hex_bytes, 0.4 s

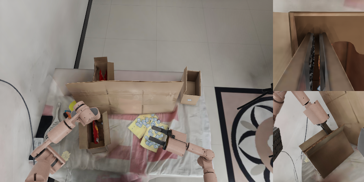R 92 1144 383, -94 -11 34, 25 49 84, 82. L -289 1260 506, -3 99 17, 99 1 16, 4. Camera 1398, 0 87 49, 100 0 0

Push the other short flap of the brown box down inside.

800800800800800800013811804809800800800F39
